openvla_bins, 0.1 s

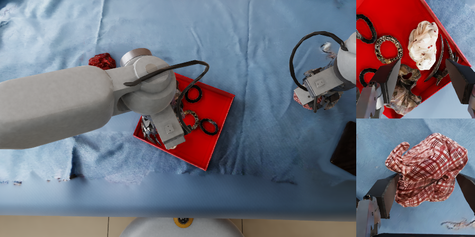R 384 -69 814, 11 14 98, -42 -89 18, 69. L -30 23 747, 7 28 96, -91 42 -6, 59. Camera 856, -2 -19 -98

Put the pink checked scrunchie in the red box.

120 129 128 128 128 126 114 123 123 130 130 129 133 158
